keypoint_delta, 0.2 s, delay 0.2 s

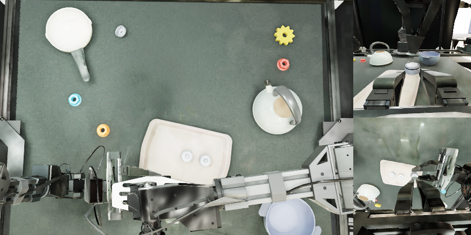R -21 712 -64, 1 100 1, -100 1 1, 3. L -24 761 -62, 100 -8 0, 0 0 -100, 24. Camera 856, 3 99 11, 100 -3 0

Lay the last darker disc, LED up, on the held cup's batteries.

R500512502494499498503499498 L500500500500500509500500492
